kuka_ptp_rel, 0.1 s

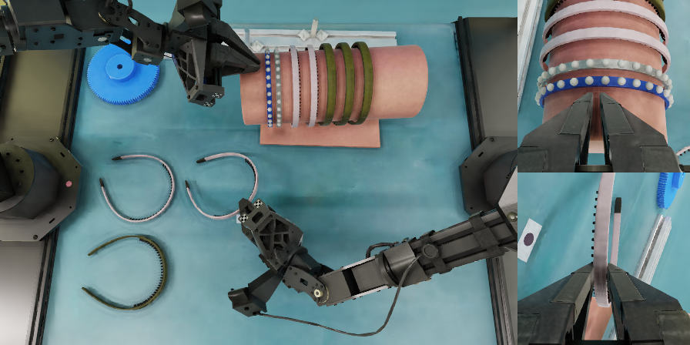R joints 25 32 14 -80 56 34, -45 40 62, 63 61 -48, 31 37 88, 8. L joints 28 -5 31 110 -23 -98, 152 25 211, 5 -84 -53, -100 -5 -1, 0. Camera -149 2 690, 26 3 -96, 1 -100 -2

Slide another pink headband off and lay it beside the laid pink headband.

R: PTP_REL {A1 0.14, A2 0.66, A3 -0.08, A4 0.23, A5 -0.13, A6 0.49}
R: GRIP(0.0)
L: PTP_REL {A1 -0.10, A2 -0.05, A3 0.06, A4 0.02, A5 0.25, A6 0.17}
